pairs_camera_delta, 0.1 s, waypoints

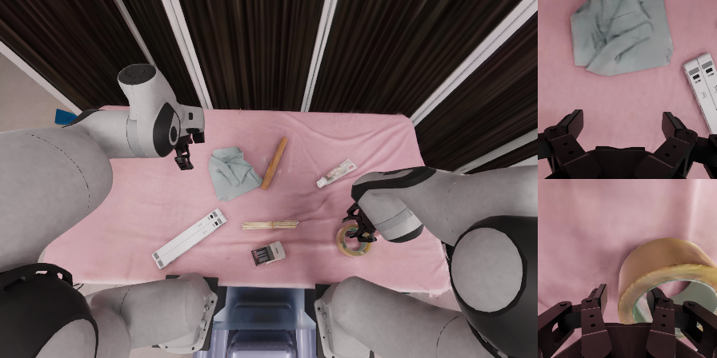R 286 173 833, -35 42 84, 26 90 -35, 44. L -252 -78 747, -1 37 93, 14 92 -36, 84. Camera 871, 1 -36 -93

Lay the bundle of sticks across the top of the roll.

R: position x=+7 y=-11 z=-20 grip=+2 | L: position x=+0 y=+0 z=+0 rotation rx=+0.5 ry=+0.1 rz=-0.3 grip=+1
